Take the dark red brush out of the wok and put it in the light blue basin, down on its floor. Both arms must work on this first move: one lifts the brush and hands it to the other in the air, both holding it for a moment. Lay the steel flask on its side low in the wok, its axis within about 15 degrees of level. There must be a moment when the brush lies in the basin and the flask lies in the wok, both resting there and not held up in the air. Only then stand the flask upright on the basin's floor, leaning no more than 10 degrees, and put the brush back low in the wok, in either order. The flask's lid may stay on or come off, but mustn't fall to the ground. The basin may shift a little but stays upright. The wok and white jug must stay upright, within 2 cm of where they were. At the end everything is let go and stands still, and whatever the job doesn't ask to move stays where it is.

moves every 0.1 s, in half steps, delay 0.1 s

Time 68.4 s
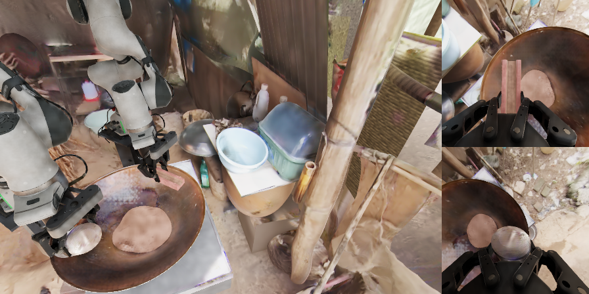C538 R405642333510599493459498409082e311525402 L440660406518598491452500412047e386533504

R502484457500506488490 L449566441495504497490
R509486477501502492490 L453572438495502497490
R513490490501500494490 L457572442495500495490
R518490495 L459578441495500495490
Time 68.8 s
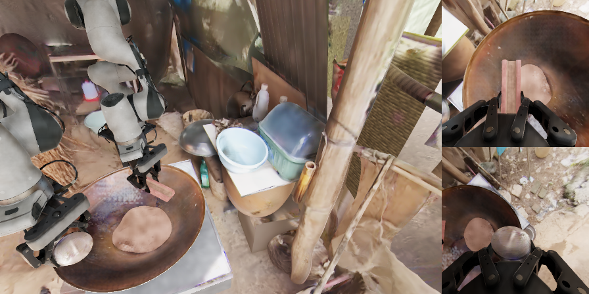C538 R403641327513599492456498410082e311525401 L431668400518598490449500414047e387536497

R518490495 L459584443495500497490
R518490495 L464582447495498497490
R514490496 L464584447495498497490
R512492496 L464586445495496495490
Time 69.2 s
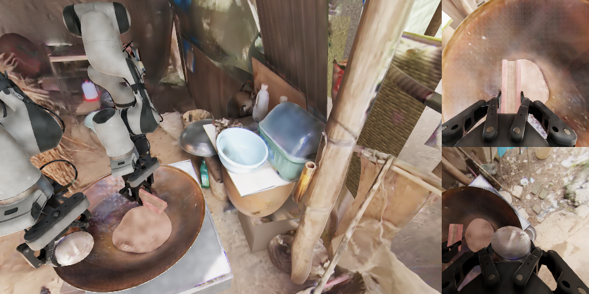C538 R404641327515599492456500410082e311525401 L424678395517598490448500415047e387541489

R507494495 L466584446495498495490
R507496495 L466586446495498495490
R504498497 L466586448495498495490
L471582452495498495490
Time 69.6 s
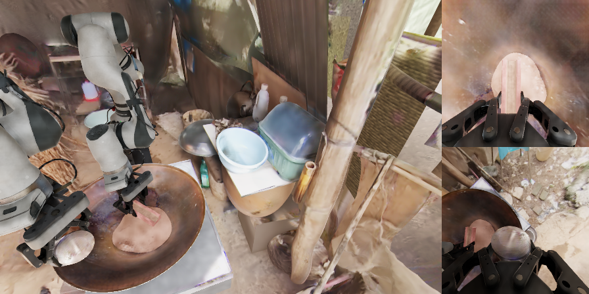C538 R405639327516598492456500410082e311525401 L417689389517598490448500415047e386548481

L480578458495498495490
R500504500 L489570463495498495490
R500504498 L496560470493498495490
R500504498 L501548476493498495490
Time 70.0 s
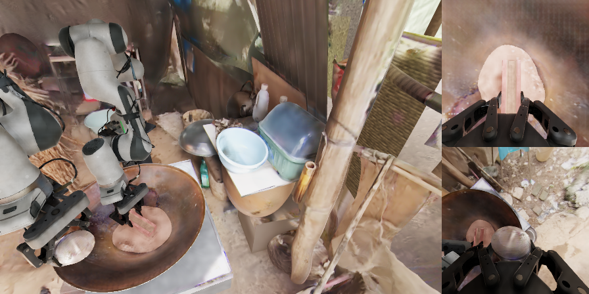C538 R405639327516598492457500410082e311525401 L413699385517598490448501415047e385555475

R500504498 L501540480495498495490
R500504498 L502534484495498495490
L502532486495498495490
L502532486495498495490
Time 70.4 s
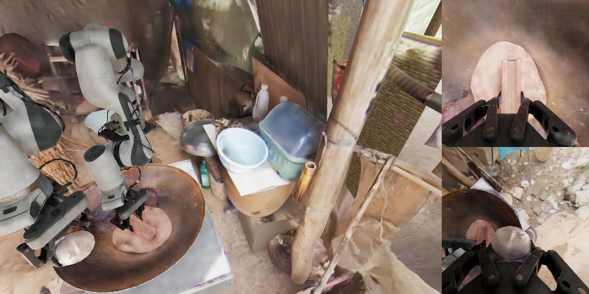C538 R405640327516598492457500410082e311525401 L413704384517598490448500414047e385559472

L502532488495498495490
L502532488495498495490
L500526488495498495490
L500520488493500495490
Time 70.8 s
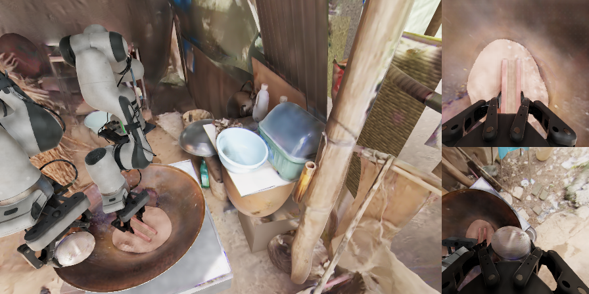C538 R405640326516598492456500410082e311525401 L413707384517598490449501414047e385561471

L501516490493500495490
L503512490495500495490
L503512492495498495490
L501512494495498495490
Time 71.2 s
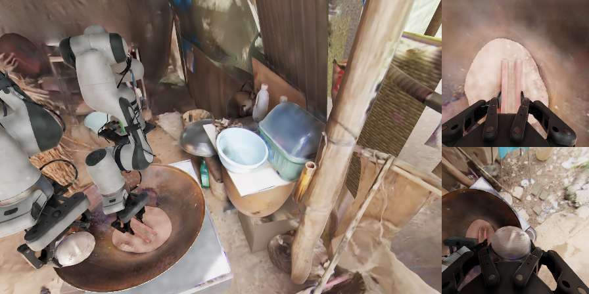C538 R405640326516598493457500410082e311525401 L413708383517598490449500414047e385561470

L499512494
L499510496
L500506498
hold
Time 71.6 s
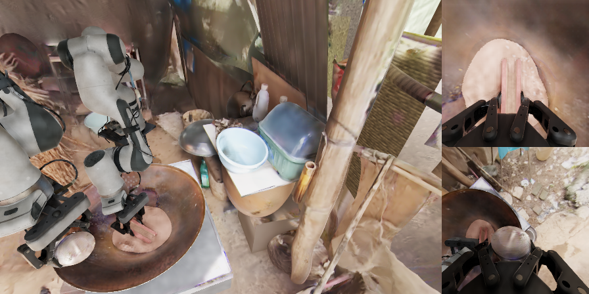C538 R405640326516598493457500410082e311525401 L413709383519597488449500414047e384562469

hold
hold
L502502502500500500540
L502502502500500500540
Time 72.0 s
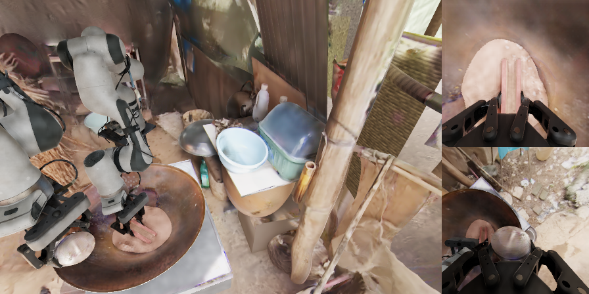C538 R405640326516598493457500410082e311525401 L413709382520597488449499414047e383563469

L502502502500500500540
L500500502500500500535
L498468502500500500525
L497436505500500500515
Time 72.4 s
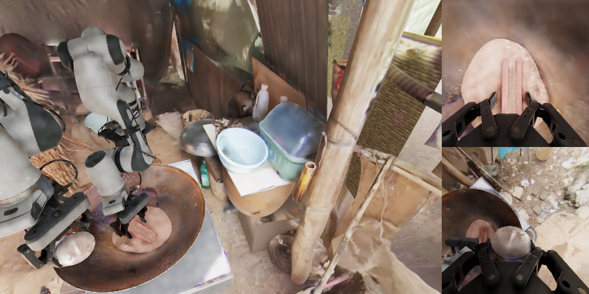C538 R405640326516598493457500410082e311525401 L413710383520597488449499414080e383563469

L497416507500500500505
L494398529
L492390554
L486394573508502503500
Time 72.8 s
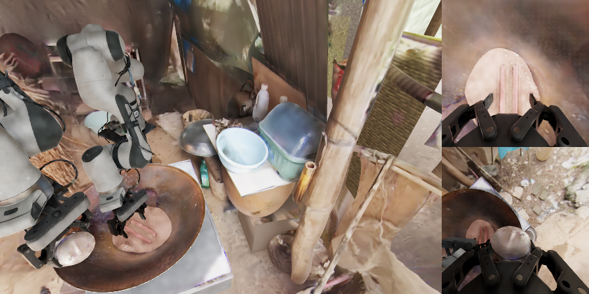C538 R405640326516598493457500410082e311525401 L414702380521597485449497414089e383559472

L484396587508502503500
L483396593508502503500
L483402593507502503500
R521498521499496496490 L483402595507504503500
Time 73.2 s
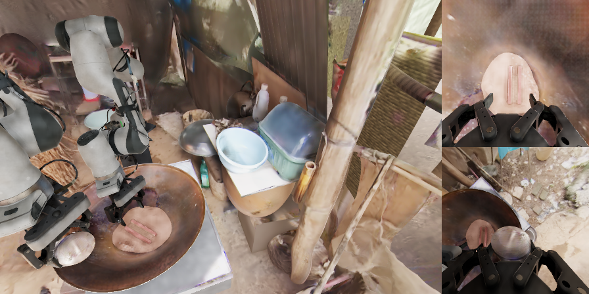C538 R405640326516598493457500410082e311525401 L414689385521597485450498413089e382549480

R542496542499494492490 L484402597507504503500
R559494556499492490490 L483404595508504503500
R570494565496490486490 L484404597507504503500
R575494568496490484490 L482404600507504505500
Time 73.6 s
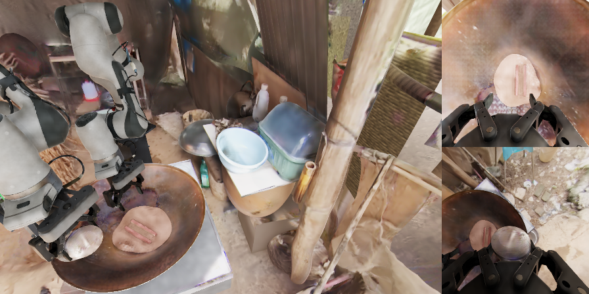C538 R410639331518598494459501409082e312525402 L414677393521597486450498413089e380540490

R570494567496490484490 L482410598507502505500
R569498569496492484490 L485412603507502505500
R569498569496492484490 L485414607507502505500
R566500565496492484490 L485420605505502505500
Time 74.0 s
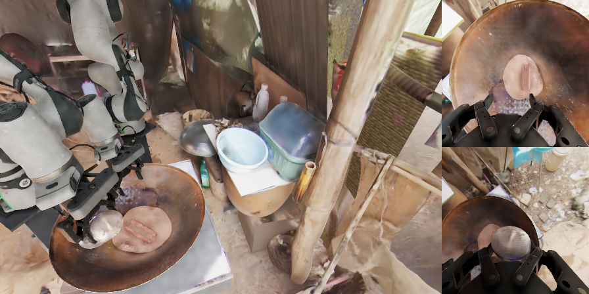C538 R421638341524597494466502406082e313525403 L414666401521597486450499413089e379532501

R570500565496492484490 L488424611505502505500
R572500566496492484490 L488426615505502505500
R570502563496494484490 L490430613505502505500
R572504564496494484490 L490434615505502505500
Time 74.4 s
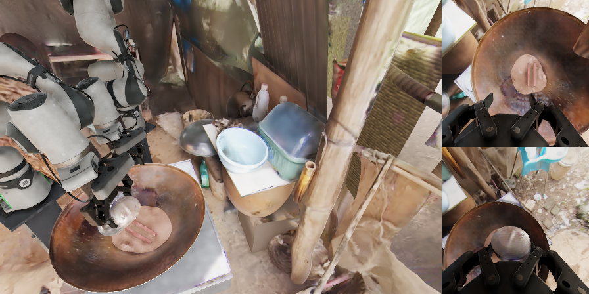C538 R430636351531595494471503404082e314525405 L415657411521597487451499413089e377527514

R574504564496494484490 L493436618505502505500
R573504560496494486490 L495442616505502505500
R578504562496492486490 L497446620503502508500
R582502563496492484490 L499448621503502508500
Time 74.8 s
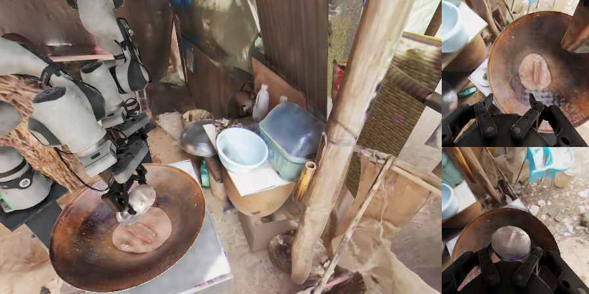C538 R439636361536593494476503403082e317526406 L417649423521597489452500412089e374524528

R583500559496492484490 L499454617503502508500
R586500560496494484490 L499456619503502506500
R588498562498494484490 L497458620503502506500
R586498560498494484490 L497462618501504506500
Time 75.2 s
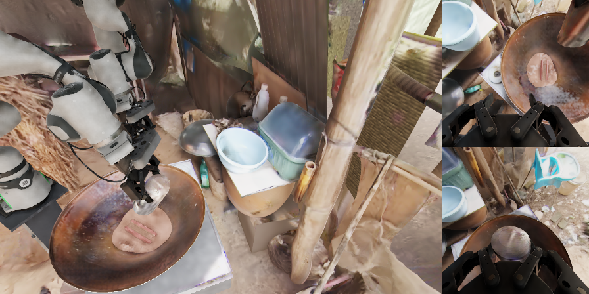C538 R449635371542591495482503402082e321527406 L420643436520598490453500412089e371524542

R588498560498492484490 L497462618501504508500
R588498562498492484490 L499462619501502508500
R586498560498492484490 L496464614501502508500
R588500562498492484490 L496464612501502506500
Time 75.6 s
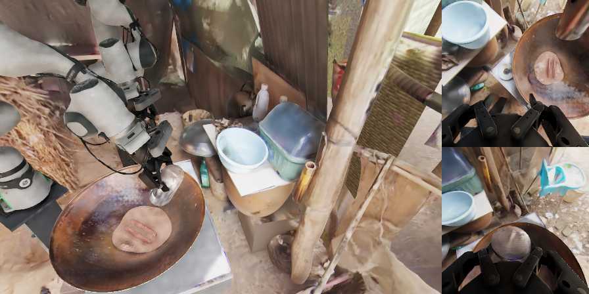C538 R459634381547588497487503401082e326528407 L423638449519598491454501411089e367526555

R590500566498492484490 L496464612501504506500
R588500564498492484490 L496466610499504506500
R588498566498492484490 L498466609499504506500
R589498568496492484490 L498466611499504504500
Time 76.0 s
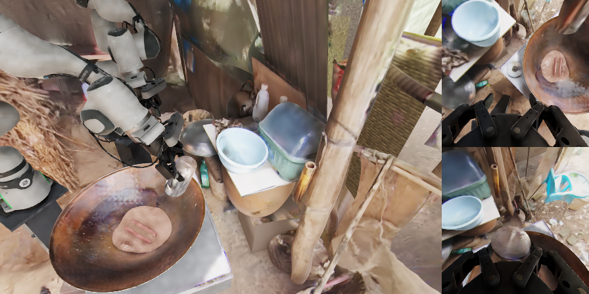C538 R469634390553585499493503400082e331530408 L426633462517598493456501410089e362530567

R584498567496494484490 L497470607
R585500569496492484490 L497470607500504502500
R585500571495492482490 L497470607
R584500567496492484490 L497472604501506504500
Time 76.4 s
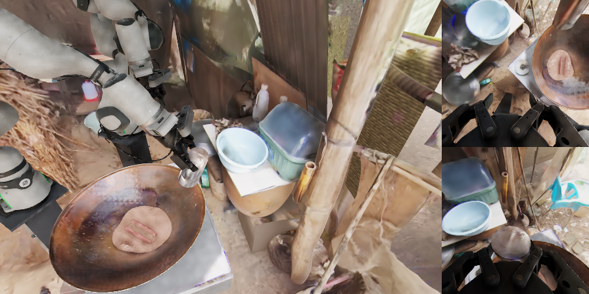C538 R478633401557582501497503400082e337533409 L429628475515599493457500410089e355536578

R585500569496492484490 L499472603501506504500
R585500573495492482490 L499472603501506504500
R583500571495492482490 L498474599
R581502573497492482490 L498474599498504502500
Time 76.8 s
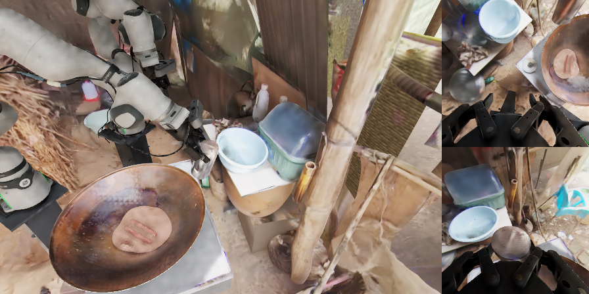C538 R487633411562579503502503400082e343537411 L432623488514599494458501409089e348543585

R582502575498492484490 L498472599
R579500573498492484490 L498474595498506502500e446570544
R580500577496492484490 L492482568500506502500e463556538
R580500581495492482490 L486488540500508502500
